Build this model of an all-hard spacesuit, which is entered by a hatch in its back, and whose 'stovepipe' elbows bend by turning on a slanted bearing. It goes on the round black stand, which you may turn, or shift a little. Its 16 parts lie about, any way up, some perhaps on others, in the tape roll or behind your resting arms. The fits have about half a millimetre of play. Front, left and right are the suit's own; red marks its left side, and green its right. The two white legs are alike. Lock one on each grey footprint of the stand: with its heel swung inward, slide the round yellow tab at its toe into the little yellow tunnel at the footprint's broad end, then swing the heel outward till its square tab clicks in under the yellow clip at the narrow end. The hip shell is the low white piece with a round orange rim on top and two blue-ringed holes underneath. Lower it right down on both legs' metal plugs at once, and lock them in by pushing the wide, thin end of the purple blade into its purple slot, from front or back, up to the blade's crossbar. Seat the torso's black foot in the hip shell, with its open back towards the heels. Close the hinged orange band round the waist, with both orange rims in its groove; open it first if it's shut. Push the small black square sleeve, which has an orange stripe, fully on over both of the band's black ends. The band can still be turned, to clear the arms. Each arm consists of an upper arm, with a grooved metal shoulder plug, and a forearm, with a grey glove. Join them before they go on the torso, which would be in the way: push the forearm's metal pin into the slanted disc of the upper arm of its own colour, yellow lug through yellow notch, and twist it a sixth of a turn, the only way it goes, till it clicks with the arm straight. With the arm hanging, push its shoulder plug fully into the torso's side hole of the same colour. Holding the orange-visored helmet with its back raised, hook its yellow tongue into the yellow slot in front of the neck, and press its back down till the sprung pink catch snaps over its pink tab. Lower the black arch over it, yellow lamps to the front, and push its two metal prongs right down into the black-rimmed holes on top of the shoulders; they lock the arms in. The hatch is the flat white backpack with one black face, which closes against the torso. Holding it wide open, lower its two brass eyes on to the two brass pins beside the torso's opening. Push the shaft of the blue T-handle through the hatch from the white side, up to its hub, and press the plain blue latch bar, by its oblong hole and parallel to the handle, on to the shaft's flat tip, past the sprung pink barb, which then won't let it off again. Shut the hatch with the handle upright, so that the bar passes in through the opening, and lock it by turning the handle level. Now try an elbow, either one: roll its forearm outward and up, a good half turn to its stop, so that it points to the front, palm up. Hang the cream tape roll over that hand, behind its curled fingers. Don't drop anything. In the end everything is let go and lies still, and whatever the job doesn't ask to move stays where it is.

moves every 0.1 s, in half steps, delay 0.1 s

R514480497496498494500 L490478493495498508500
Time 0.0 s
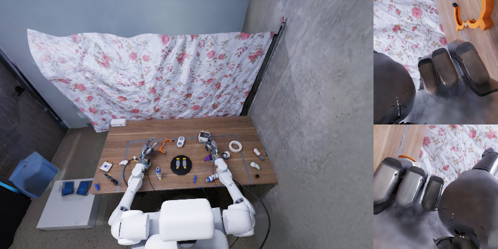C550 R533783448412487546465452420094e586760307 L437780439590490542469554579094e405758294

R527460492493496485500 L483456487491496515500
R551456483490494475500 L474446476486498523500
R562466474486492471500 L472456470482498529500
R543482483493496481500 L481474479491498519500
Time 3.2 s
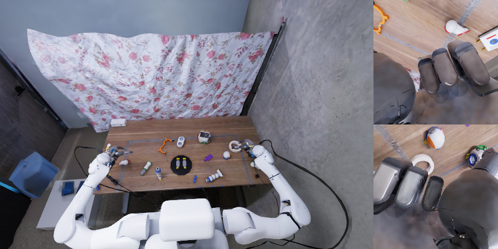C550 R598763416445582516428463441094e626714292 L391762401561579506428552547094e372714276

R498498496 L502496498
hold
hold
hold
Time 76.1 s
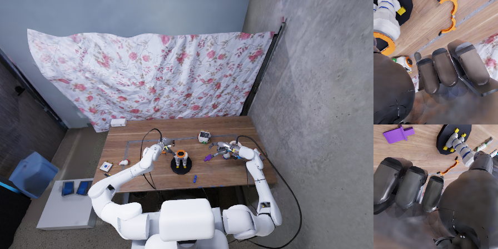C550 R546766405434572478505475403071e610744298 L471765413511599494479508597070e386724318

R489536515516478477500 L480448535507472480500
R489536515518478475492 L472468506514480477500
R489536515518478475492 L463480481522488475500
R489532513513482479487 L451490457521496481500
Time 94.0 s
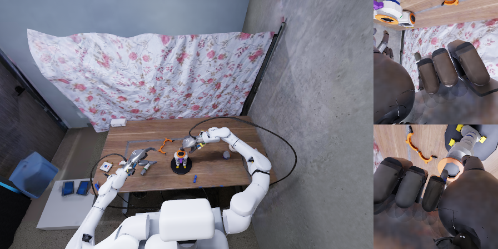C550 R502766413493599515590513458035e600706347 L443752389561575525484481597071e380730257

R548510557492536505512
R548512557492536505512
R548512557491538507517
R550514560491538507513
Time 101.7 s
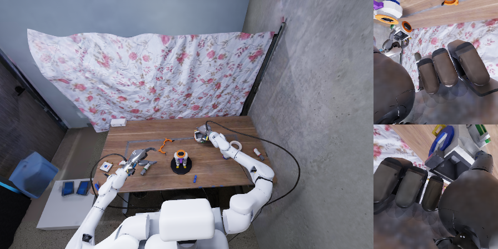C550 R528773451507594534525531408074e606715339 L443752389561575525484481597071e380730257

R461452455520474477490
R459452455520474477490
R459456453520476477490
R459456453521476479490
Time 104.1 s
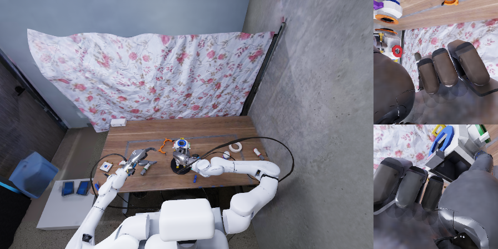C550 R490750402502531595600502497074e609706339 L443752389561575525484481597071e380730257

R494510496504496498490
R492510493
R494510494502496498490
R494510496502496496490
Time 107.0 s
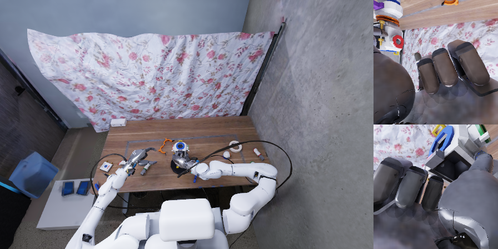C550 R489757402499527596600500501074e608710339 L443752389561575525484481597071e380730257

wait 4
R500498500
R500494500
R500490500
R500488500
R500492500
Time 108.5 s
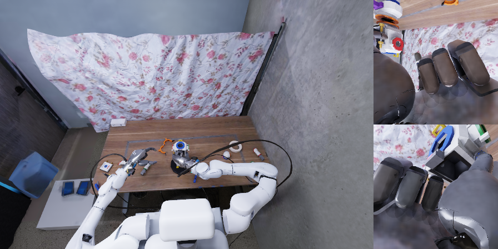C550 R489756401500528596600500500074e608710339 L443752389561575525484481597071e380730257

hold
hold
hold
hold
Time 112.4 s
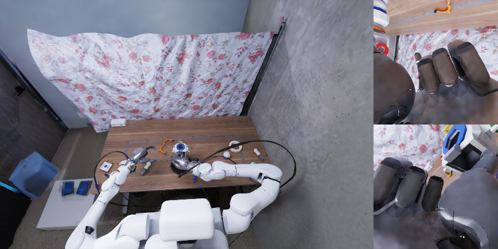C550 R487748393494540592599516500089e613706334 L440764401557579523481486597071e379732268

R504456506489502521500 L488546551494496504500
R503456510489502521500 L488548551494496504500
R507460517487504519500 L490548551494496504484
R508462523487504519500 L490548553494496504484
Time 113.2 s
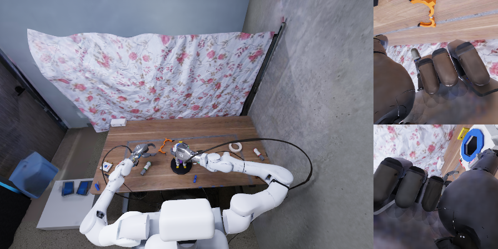C550 R489734398483554582590542491089e618700328 L435782420552583520476492597036e384740286

R523476540485508517500 L490544553494496504496
R525476544487508519500e507502486 L490546553494496504495
R527480546487510519500e507504486 L490544551494496502500
R533492548485510517500 L493548550494496502500
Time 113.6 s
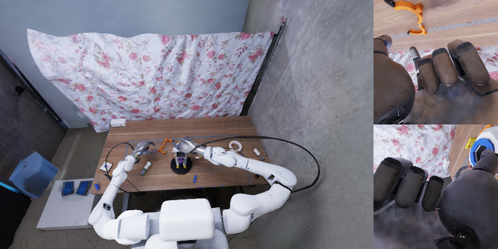C550 R493730406479561576583552481089e620698326 L433792430550585517473496596032e389744297

R539498553485510517500 L493552550494494504500
R540500555485510517500 L495550548496496504500
R544506555483510515500 L504550536498498502500
R550512558483512515500 L508552527
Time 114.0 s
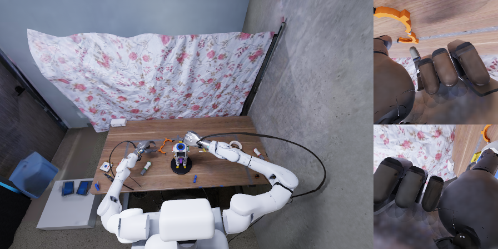C550 R500730415475567570575559470089e620698324 L432802439547587516470498595032e395746306

R552512560483512515500 L511556519496498500500
R552518556483512513500 L505534512
R554522554483510511500 L502510506
R555522552483510511500
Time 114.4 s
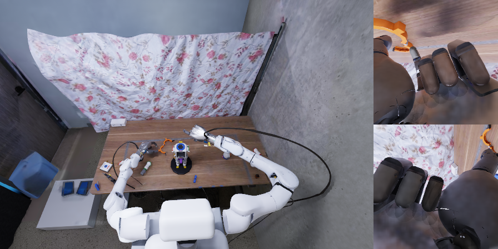C550 R510732426473573563566562457089e621699324 L433809441547587515469500595032e400747311

R536516535489508507500e498516502
R538512531489508507500e498514498
R548516529483508511500
R565520541481512511500
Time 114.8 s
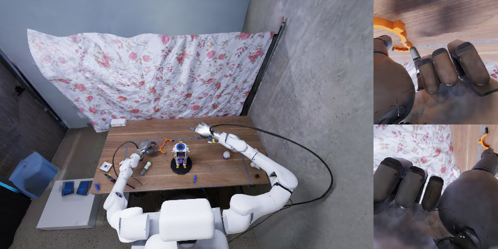C550 R518734433471577557559561447089e620700324 L433809441547587515470500595032e400747312

R544514527490508505500
R544518525490506505500
R551524523483506507500
R568530533481510507500
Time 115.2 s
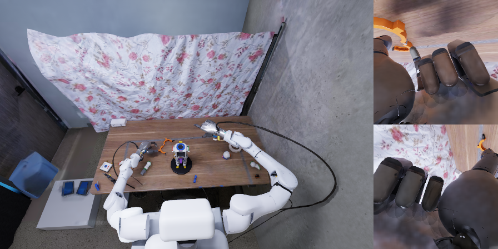C550 R529738438469581551553559438089e620700324 L433809441547587515470500595032e400747312

R541520521490506505500
R537514521492506503500
R537510519488504505500
R545508523488506503500e493512510
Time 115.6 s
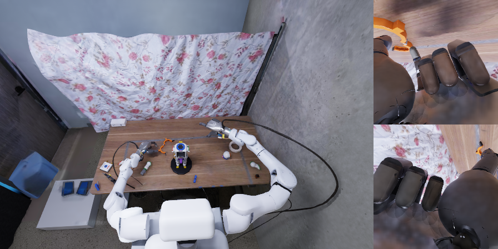C550 R537741442468584545548555431089e619700325 L433809441547587515470500595032e400747312

R537506521492504501500e493514508
R519504511
R516502505496502502500
R514498503494502502500
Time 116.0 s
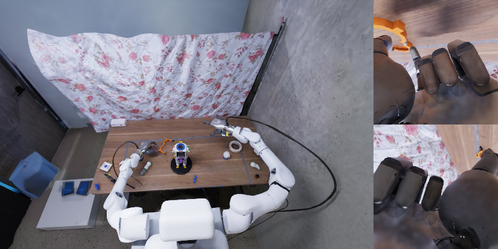C550 R543741445468585542546552428089e619701327 L433809441547587515470500595032e400747312

R516496505
R514492505498502502500
R512492503
R514494503496502502500
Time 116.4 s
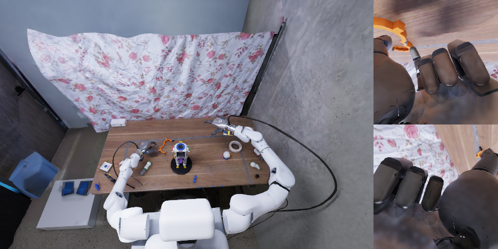C550 R545740446467586540544551427089e619701327 L433809441547587515470500595032e400747312

R516494505
R512496505
hold
hold
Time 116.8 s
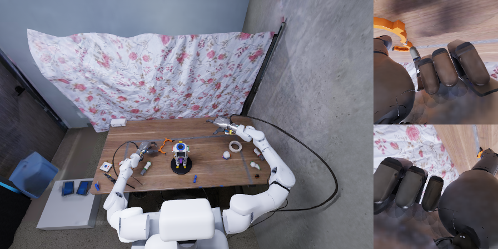C550 R548739446467586539543550425089e618701327 L433809441547587515470500595032e400747312

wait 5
L506516500
L512530501
L512532499
L508524501
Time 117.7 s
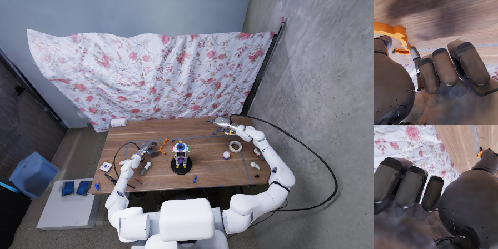C550 R548739446467586539543550425089e618701327 L435814441547587515470500595032e402747313

L504520502
L506518502
L504514500
L504510502
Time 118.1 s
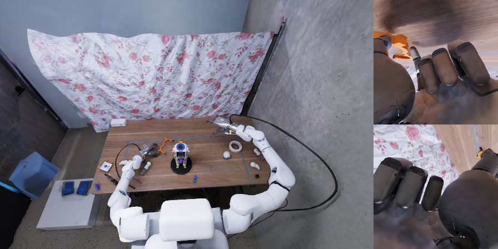C550 R548739446467586539543550425089e618701327 L436817442547587515470500595032e404748316

L502510502
L506508502500502500485
L508504505500502500485
L506500504500500500488
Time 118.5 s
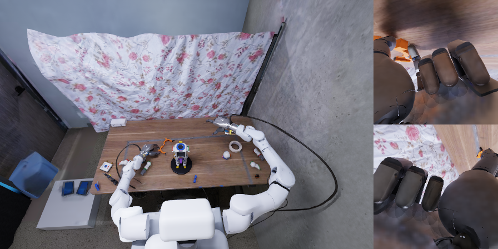C550 R548739446467586539543550425089e618701327 L437819442547587515470500596016e406748317

L504498502500500500493
L502500500500500500491
L500500500500500500492
L500500500500500500492
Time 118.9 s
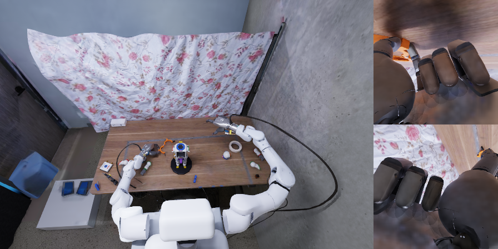C550 R548739446467586539543550425089e618701327 L438818442547587515470499595011e405748317

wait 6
L502474498
L502448498
L509422491502508500492
L515414483502514500492
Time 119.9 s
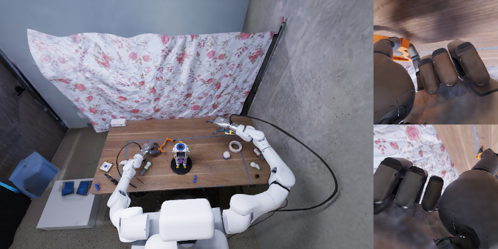C550 R548739446467586539543550425089e618701327 L439810441547587513473500596011e402747313

L530412470504520500492
L539416461504526502492
L545420455502530502492
L545416457502528500492
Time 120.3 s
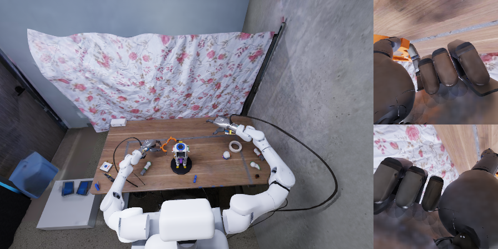C550 R548739446467586539543550425089e618701327 L447794433549587505490500599011e395744310

L545414461502528500492
L545414461504530502492
L538434469504522502492
L530456476504512500492
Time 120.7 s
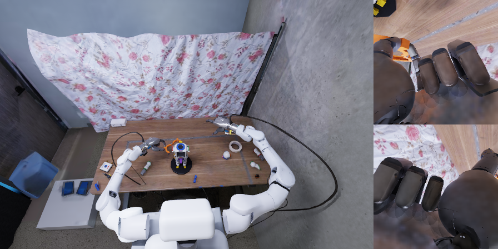C550 R548739446467586539543550425089e618701327 L457779425549587497509499600011e392740309

L523476480502508500492
L519484481500506500492
L509490491
L507494490
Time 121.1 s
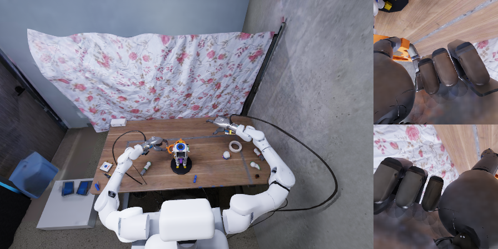C550 R548739446467586539543550425089e618701327 L461776422549587495514498599010e391740309

L509498491
L511498489
L509498489
L509496491500502500492
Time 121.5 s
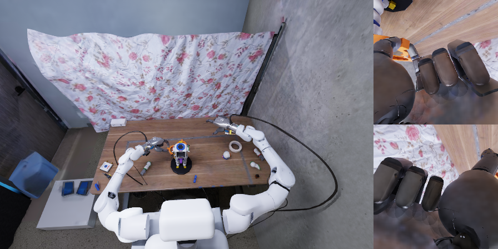C550 R548739446467586539543550425089e618701327 L463775420549587495513498599010e390740307

L509496491e492494497
L509496493
L504498496
hold
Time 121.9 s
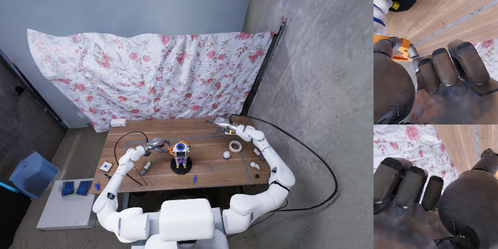C550 R548739446467586539543550425089e618701327 L465775418549587494515498599010e390740307

hold
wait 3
L506500494
L515500487500498500492
L517500483
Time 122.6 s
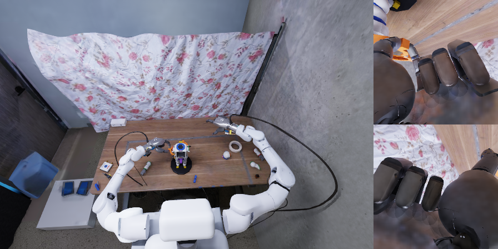C550 R548739446467586539543550425089e618701327 L467775417549587495514498599010e389740305

L513500485502498500492
L509500491
L509500491500498498492
L509500491
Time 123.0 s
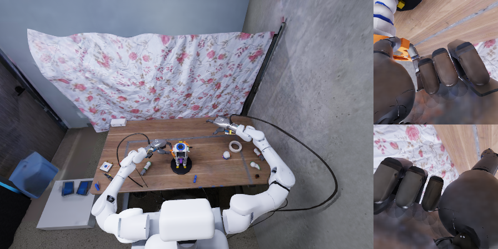C550 R548739446467586539543550425089e618701327 L469775415549587496512498599010e389741303

L509500491
L507500492500498500492
hold
hold
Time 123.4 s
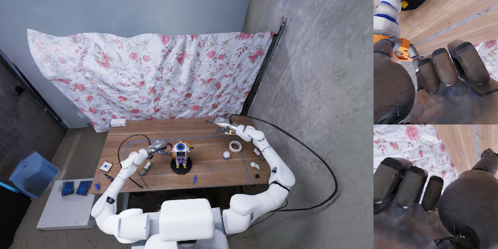C550 R548739446467586539543550425089e618701327 L471775413550587496512498599010e389741302

hold
L498498502
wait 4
L502500500
L506500498
L510500497
L512500495
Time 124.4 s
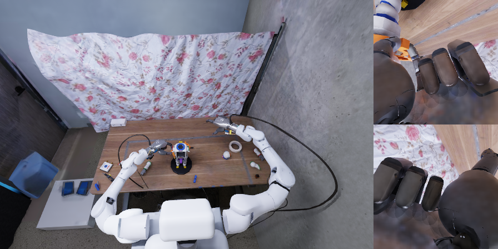C550 R548739446467586539543550425089e618701327 L471775414549587497511498599010e389741301

L514500495500500498492
L514502495
L514502495
L514502495
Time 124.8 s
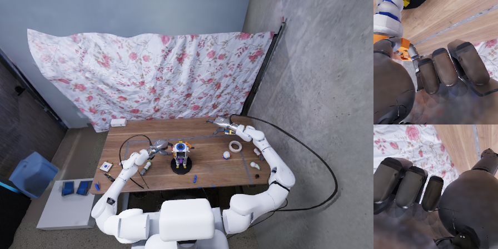C550 R548739446467586539543550425090e618701327 L473775413550587497511497599010e389742301

L514502495
L514502495
L514500495
L514500495
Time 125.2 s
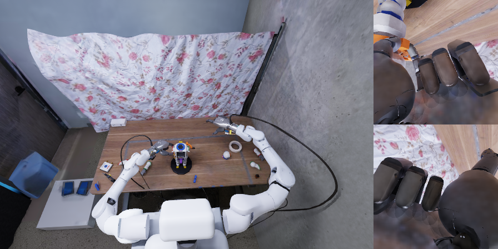C550 R548739446467586539543550425090e618701327 L474775412550587497511497599010e390743301

L514500495
L516500495
L512500495
L508502497
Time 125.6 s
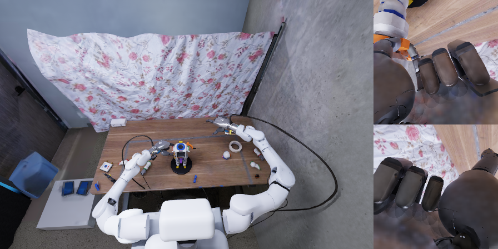C550 R548739446467586539543550425090e618701327 L476775412550587497511497599010e390743301

L504502498
L504502498
L504502498
L504500498
L504500498
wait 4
R492510497485502507500
R484518497471506516500
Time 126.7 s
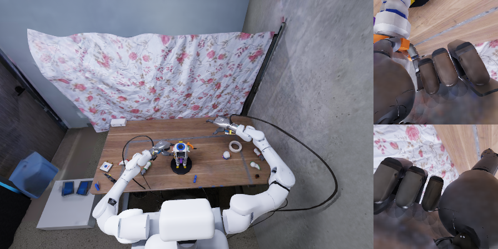C550 R547739446465587535542548423090e618701328 L477775412550587497511497599010e390743301

R482524497469506518500
R484526497469506518500
R484526497467508518500
R484526497467508518500
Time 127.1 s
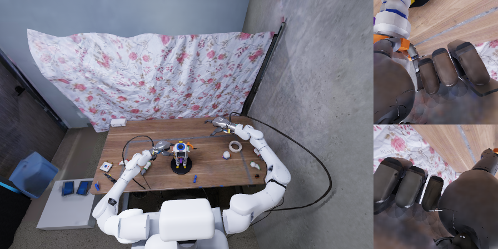C550 R543743445454587516532533411090e615703332 L477775412550587497511497599010e390743301

R486528499469506518500
R486530499469506518500
R484532497467508518500
R482534495467508518500
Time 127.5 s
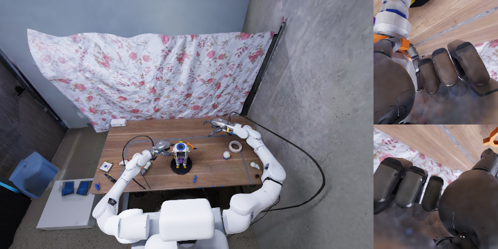C550 R539747444442581499524516404090e612706336 L477775412550587497511497599010e390743301

R482536495467506518494
R482538495467506518494
R482538495467508518487
R482538493467508518489
